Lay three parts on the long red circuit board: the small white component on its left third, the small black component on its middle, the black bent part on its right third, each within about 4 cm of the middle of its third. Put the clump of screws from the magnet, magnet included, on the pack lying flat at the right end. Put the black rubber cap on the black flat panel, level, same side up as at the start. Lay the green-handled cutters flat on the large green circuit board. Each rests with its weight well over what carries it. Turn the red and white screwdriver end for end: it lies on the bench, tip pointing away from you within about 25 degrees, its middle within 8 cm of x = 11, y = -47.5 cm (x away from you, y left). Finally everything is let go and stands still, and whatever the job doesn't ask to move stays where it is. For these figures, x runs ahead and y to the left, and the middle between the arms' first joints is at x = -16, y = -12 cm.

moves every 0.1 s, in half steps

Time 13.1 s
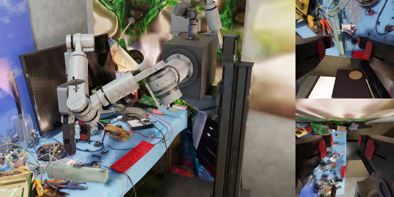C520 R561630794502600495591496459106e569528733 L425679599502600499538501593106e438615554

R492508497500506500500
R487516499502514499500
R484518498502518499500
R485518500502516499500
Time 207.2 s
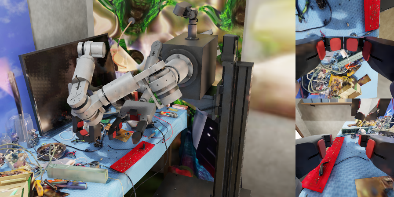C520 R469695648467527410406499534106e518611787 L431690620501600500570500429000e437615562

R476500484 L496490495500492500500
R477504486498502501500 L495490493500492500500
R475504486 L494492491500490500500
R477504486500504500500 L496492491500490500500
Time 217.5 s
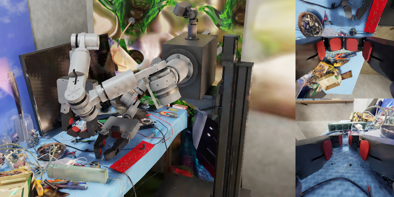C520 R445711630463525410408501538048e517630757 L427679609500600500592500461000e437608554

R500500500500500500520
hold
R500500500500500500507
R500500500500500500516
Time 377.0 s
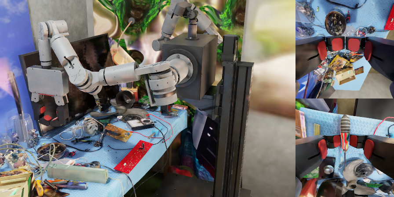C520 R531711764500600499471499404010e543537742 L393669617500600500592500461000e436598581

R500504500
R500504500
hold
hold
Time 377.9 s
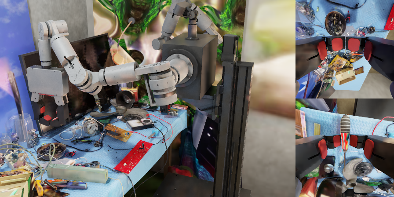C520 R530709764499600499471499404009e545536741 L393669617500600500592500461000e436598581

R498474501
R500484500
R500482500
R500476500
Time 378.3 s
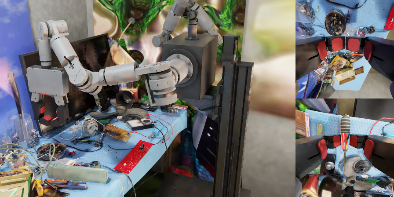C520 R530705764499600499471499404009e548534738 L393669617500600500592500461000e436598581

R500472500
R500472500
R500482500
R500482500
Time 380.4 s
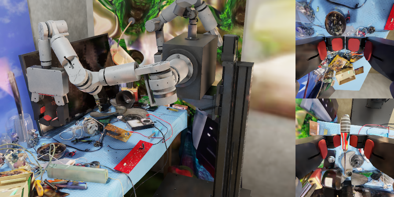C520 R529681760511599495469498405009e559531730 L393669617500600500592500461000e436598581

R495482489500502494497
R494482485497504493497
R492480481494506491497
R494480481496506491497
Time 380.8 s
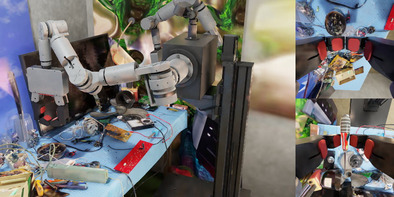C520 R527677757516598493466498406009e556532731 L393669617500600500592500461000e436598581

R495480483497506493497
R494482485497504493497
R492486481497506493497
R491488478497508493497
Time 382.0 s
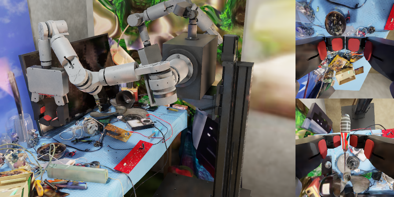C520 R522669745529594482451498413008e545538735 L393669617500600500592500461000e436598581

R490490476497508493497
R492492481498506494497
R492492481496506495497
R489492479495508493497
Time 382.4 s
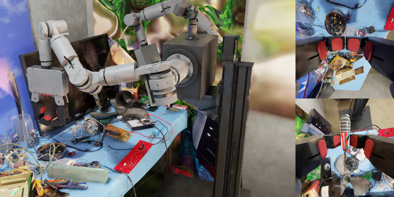C520 R520668740532592478446498416008e541540737 L393669617500600500592500461000e436598581

R488492475496510491497
R489492474497508493497
R489492474495508493497
R492494481496506495497
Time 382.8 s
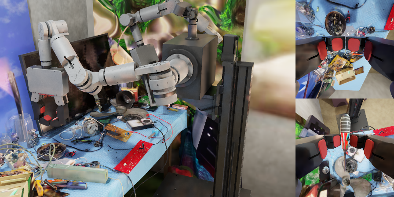C520 R517666735535590474441499419008e537543740 L393669617500600500592500461000e436598581

R492496481496508495497
R488494477496510495497
R488494475496512495497
R488494475494512496497
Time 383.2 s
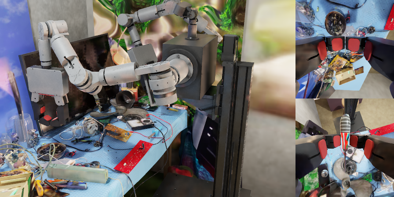C520 R515665731535588468435499424008e534545742 L393669617500600500592500461000e436598581

R488494475494512496497
R488496477495512498497
R488496475495510498497
R485496474496510495497
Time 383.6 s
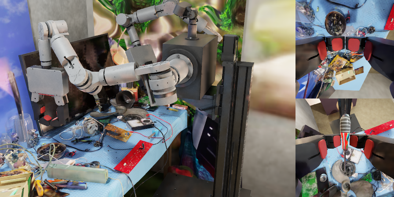C520 R512664726535586462429497430008e533546745 L393669617500600500592500461000e436598581

R485498474496512495497
R488496475494512496497
R486496476494512496497
R486498476495512498497
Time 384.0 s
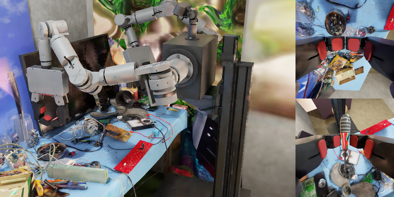C520 R509663720534583456423497436008e531548747 L393669617500600500592500461000e436598581

R488498475495510498497
R486496476496510495497
R486496476496512495497
R488496475494512496497
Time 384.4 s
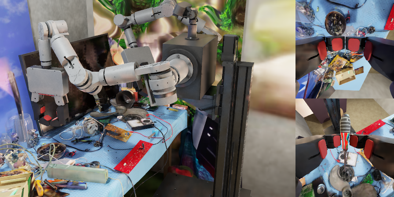C520 R506663716532581451419497442008e530549748 L393669617500600500592500461000e436598581

R487496473495512498497
R486498476495512498497
R486498476494512496497e498500522
R486498476494512496497e496500523
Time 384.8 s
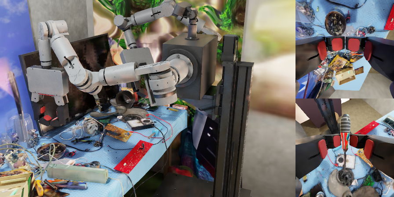C520 R504662710530578445414497449008e529549751 L393669617500600500592500461000e436598581

R486496476496512495497
R486496476497510497497
R485498474495510498497
R483498474494512496497
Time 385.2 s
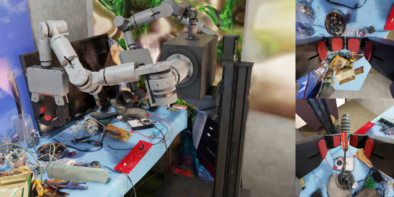C520 R501661705527575440410498457008e529549753 L393669617500600500592500461000e436598581

R486496476494512496497e499498520
R486498476495512498497e502494521
R484498476495510498497
R485498478495510498497
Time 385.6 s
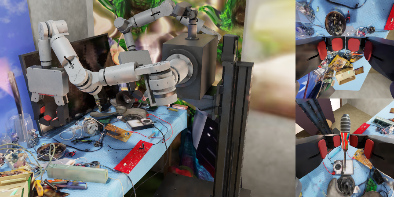C520 R498661701524572435407499464008e529549756 L393669617500600500592500461000e436598581

R484498476495510498497
R484498476495510498497
R489498483496508500497
R489498483496508500497e504494516
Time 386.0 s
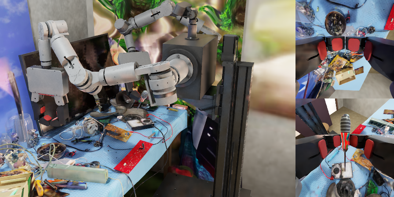C520 R495661696520569431404498471008e528549757 L393669617500600500592500461000e436598581

R485498478496510500497
R485500478496510500497
R484500476494510500497
R482498477494510500497
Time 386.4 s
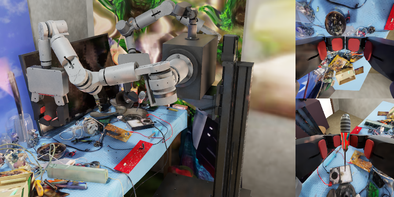C520 R492661691515567427402498478008e529549759 L393669617500600500592500461000e436598581

R484498481494508500497
R484498481494508500497
R482498477494510500497
R484498476495510498497
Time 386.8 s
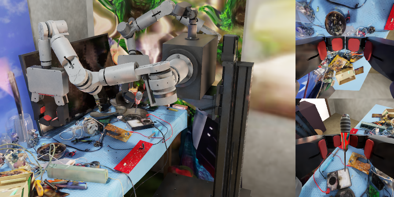C520 R488660686510563423401497485008e529549760 L393669617500600500592500461000e436598581

R484498476495510498497
R482498477494510500497e502498516
R485500480494508500497e501498519
R484498481496508500497
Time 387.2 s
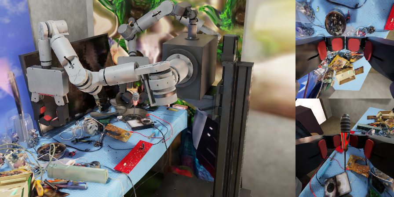C520 R485660682505560420400496491007e529548762 L393669617500600500592500461000e436598581

R483500479496510500497
R482498477494510500497
R484498476494510500497
R484498476494510500497
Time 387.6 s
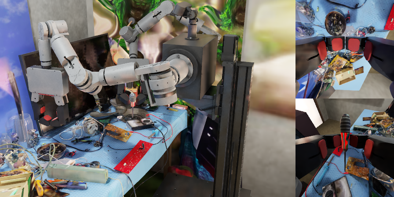C520 R481660677499557418400496499007e529548763 L393669617500600500592500461000e436598581

R485498478496508500497
R484500481496508500497
R485500478493510499497
R484500476493510499497
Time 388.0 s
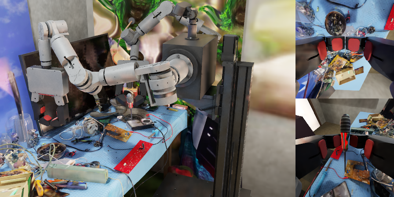C520 R478660673494554416400497506007e529549763 L393669617500600500592500461000e436598581

R482498477494510500497
R482498477494510500497
R485498480496508500497
R485498480496508500497
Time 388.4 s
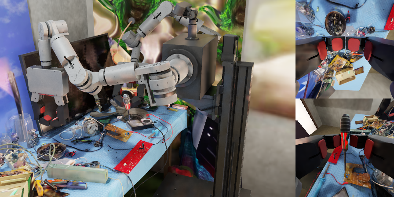C520 R474660669488550415401497513007e528550764 L393669617500600500592500461000e436598581

R482500477494510500497e496506512
R480500478494510500497e495508515
R481500480496510500497
R481500480494510500497
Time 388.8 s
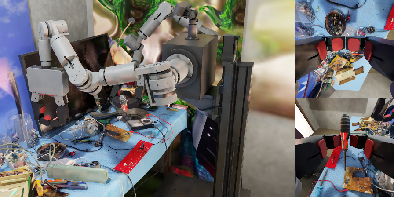C520 R471660664481547414402498520007e527551766 L393669617500600500592500461000e436598581

R484500481494508500497
R484500481494508500497
R481500480494508502497
R481502480494510502497
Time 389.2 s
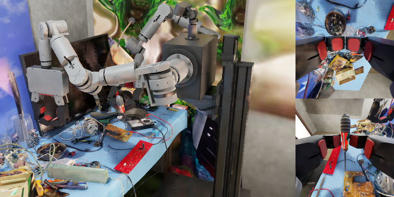C520 R467660659476543413403498526007e526554767 L393669617500600500592500461000e436598581

R480502478494510500497
R480502478494510500497
R482500482494508502497
R482502482494508502497
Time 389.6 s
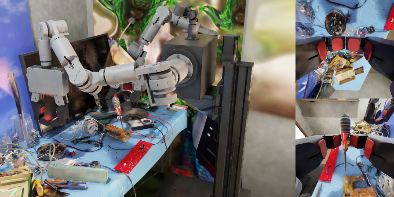C520 R463660655470539413405498532007e524557768 L393669617500600500592500461000e436598581

R481502480494510502497
R480502482494510502497
R480504482494508502497
R479504480494508502497
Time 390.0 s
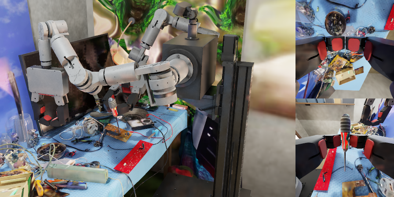C520 R458661652463535414408498539007e521561769 L393669617500600500592500461000e436598581

R481502480494508502497
R480502482494510502497
R480504482494510502497
R479504480492508501497
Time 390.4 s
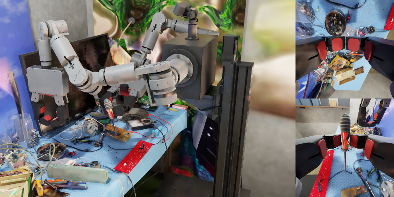C520 R454661648457530415411498545007e519567770 L393669617500600500592500461000e436598581

R481502480492508501497
R481502480494510502497
R479502480494510502497
R481504480494508502497
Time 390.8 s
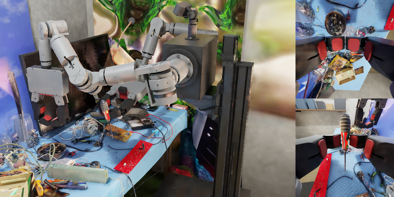C520 R450662644451526417414498551007e516574768 L393669617500600500592500461000e436598581

R481502480494508502497
R481502480494508502497e489542500
R481502480494508502497e487546501
R481504480493510503497
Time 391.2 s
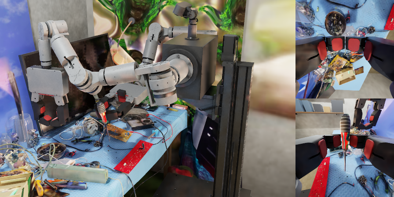C520 R446663639445521419417499556006e514581767 L393669617500600500592500461000e436598581

R481504480494510502497
R481502480496506502497
R481504480496502502497
R479502480e494536500
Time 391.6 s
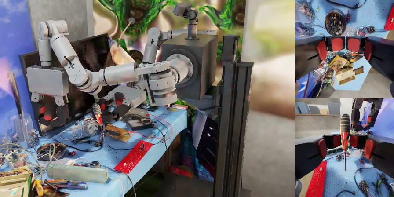C520 R442663635442518421419499559006e512588764 L393669617500600500592500461000e436598581

R483504479496502502497e495538504
R484506481
R484504481496502502497
R484502483
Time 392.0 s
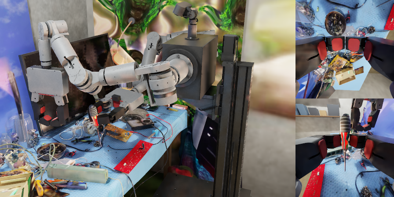C520 R438664632441516421420500560006e511594763 L393669617500600500592500461000e436598581

R492500490
R492502490498502501497e500528511
R489502489e500536511
R491504489498502501497
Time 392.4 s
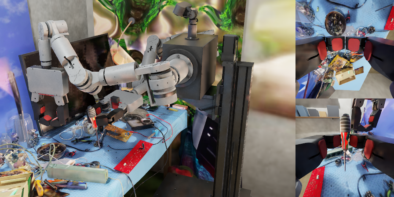C520 R436664629440514421420500561006e511599763 L393669617500600500592500461000e436598581

R491502489
R490502491
R492500490499500503497e502524504
R494500491e501530508
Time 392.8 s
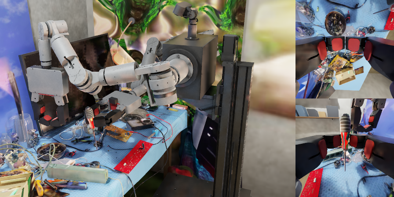C520 R435664626440513421421500561006e511602763 L393669617500600500592500461000e436598581

R495502493
R493502494
R495502493498502501497
R496502495e502522504
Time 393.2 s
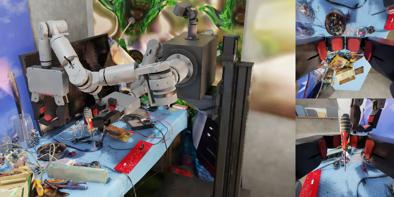C520 R433665626439513422421499562006e511604763 L393669617500600500592500461000e436598581

R496500495e501522508
R498498494
R497502497
R498502496
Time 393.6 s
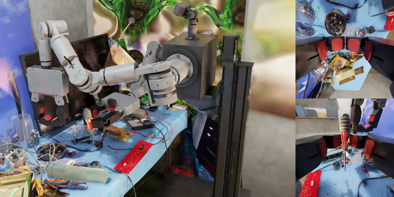C520 R432665625439512422421499562006e512607763 L393669617500600500592500461000e436598581

R498500496
R497500497e502520506
R496500495498500501497e503526507
R496500495
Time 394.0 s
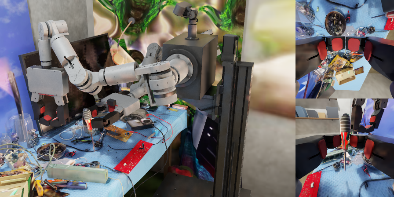C520 R432665624439512422421500562006e512610764 L393669617500600500592500461000e436598581

R497502497
R498500496
R497500497
R497500497498502501497e503520503
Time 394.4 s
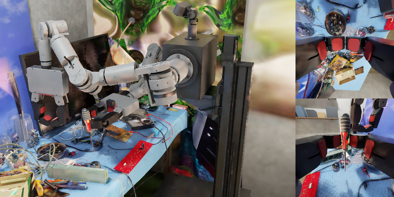C520 R431665624438511422422500562006e512611764 L393669617500600500592500461000e436598581

Re504520505
hold
hold
hold
R499500487
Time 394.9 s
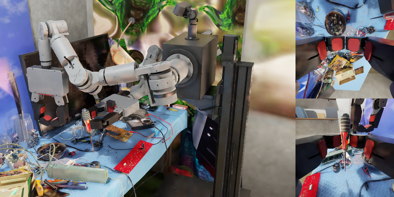C520 R431666623438511422422500563006e512613763 L393669617500600500592500461000e436598581

R496502476
R496500480
R497500482
R495502476
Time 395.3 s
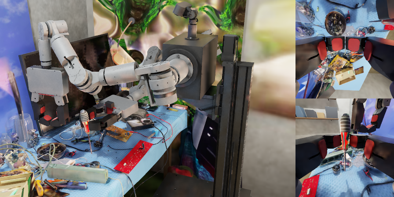C520 R430666619438511423422499563006e512614760 L393669617500600500592500461000e436598581

R498500479e504520494
R499500481e506522498
R497504482
R497502482
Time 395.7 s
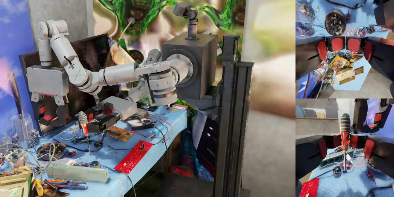C520 R429666615438511423422500563006e513618758 L393669617500600500592500461000e436598581

R497504482
R496504484
R497504486e504520494
R497502486e505522496
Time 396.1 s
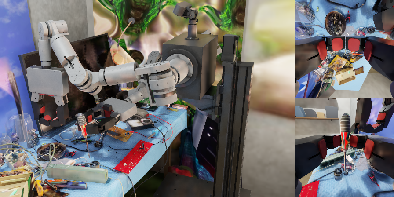C520 R428667612438511423422500563005e513620755 L393669617500600500592500461000e436598581

R499504492
R500504494
R497504493
R496504491
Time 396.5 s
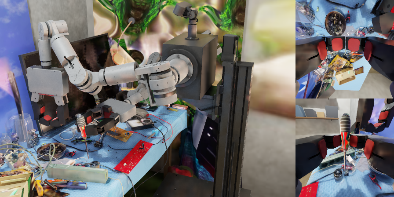C520 R427668610438511423422500563005e514621754 L393669617500600500592500461000e436598581

R498504490
R499504492
R500502496
R499504498
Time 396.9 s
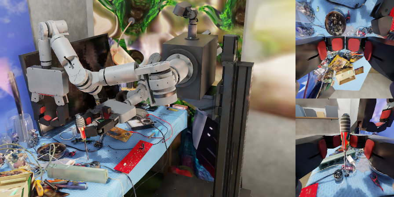C520 R427668609438511423422500563005e514622752 L393669617500600500592500461000e436598581

R498504496
R498504496
R501504497e503512501
R501504497e503512503
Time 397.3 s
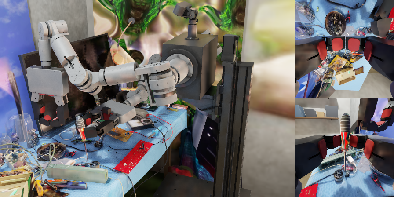C520 R427669608438511422422500563005e515623751 L393669617500600500592500461000e436598581

R499504498
R499504498
R500504500
R500504500
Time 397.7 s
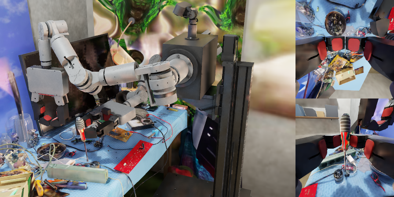C520 R427670608438511423422500563005e515624751 L393669617500600500592500461000e436598581

R500504500
R500506500
R499504498
R499504498
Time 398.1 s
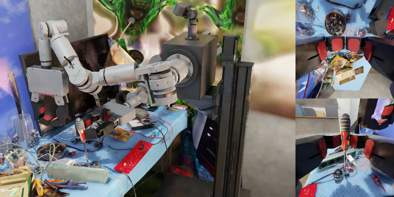C520 R426671608438511423422500563005e515625751 L393669617500600500592500461000e436598581

R500504500
hold
hold
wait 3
R499502498
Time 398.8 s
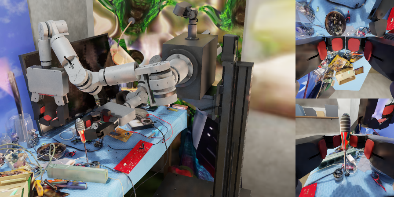C520 R426671608438511423422500563005e515625750 L393669617500600500592500461000e436598581

R500502494
R500502494
R500502494
R499504498
